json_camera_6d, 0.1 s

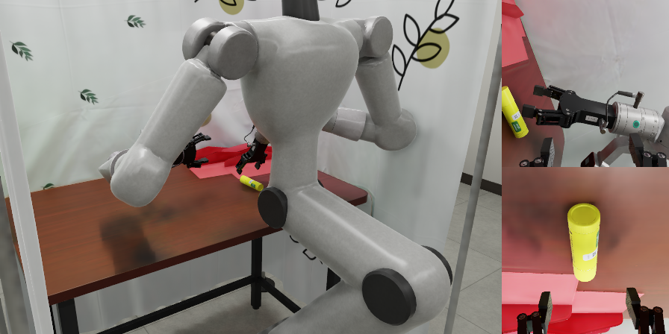R -6 1 1494, -32 67 67, -78 22 -59, 68. L -139 -52 1373, 78 -21 59, 15 -85 -50, 70. Camera 577, 1 -94 -34
{"right": {"position": [-0.006, 0.001, 1.494], "rotation": [0.537, 0.712, -0.453, -0.781, 0.216, -0.586], "gripper": 0.068}, "left": {"position": [-0.139, -0.052, 1.373], "rotation": [-0.611, -0.476, 0.633, 0.149, -0.854, -0.499], "gripper": 0.070}}

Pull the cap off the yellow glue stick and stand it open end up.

{"right": {"position": [-0.008, 0.015, 1.503], "rotation": [0.535, 0.707, -0.462, -0.781, 0.206, -0.589], "gripper": 0.060}, "left": {"position": [-0.139, -0.052, 1.373], "rotation": [-0.610, -0.477, 0.633, 0.151, -0.854, -0.498], "gripper": 0.070}}
